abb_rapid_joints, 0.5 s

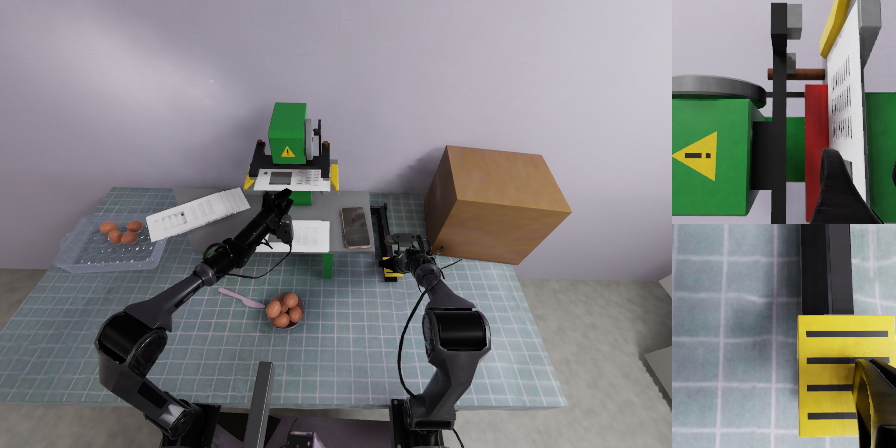R joints 0 98 -61 7 27 -6, 416 -288 86, 47 1 -88, 2 -100 0, 0. L joints -28 98 -76 11 -21 84, 494 54 312, 87 -50 2, 2 -1 -100, 32. Camera -69 -65 893, 63 -2 -78, 0 -100 3
T_ROB_R: MoveAbsJ [0.0,98.4,-61.3,6.9,26.6,-6.0], vmax, fine, tool0;
T_ROB_R: g_MoveTo 0.0;
T_ROB_L: MoveAbsJ [-28.4,98.4,-75.8,11.2,-20.7,84.1], vmax, fine, tool0;
T_ROB_L: g_MoveTo 32.5;

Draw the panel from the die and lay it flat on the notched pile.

T_ROB_L: MoveAbsJ [-26.1,105.5,-85.8,19.7,-17.0,75.8], vmax, fine, tool0;
